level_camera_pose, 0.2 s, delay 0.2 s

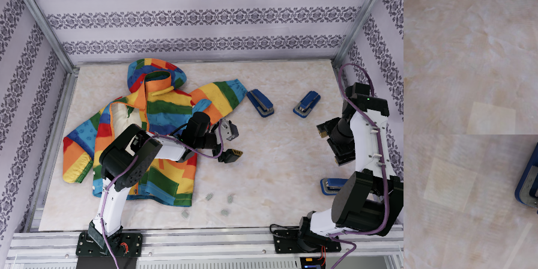R 389 801 405, 6 100 8, 32 6 -95, 79. L 110 900 479, 91 39 16, 18 -1 -98, 84. Camera 953, -1 87 49, 100 1 0
R597700351506600508532506405079 L528725370591539516518499402084

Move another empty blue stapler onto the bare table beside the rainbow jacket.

R592693360511599504538499408080
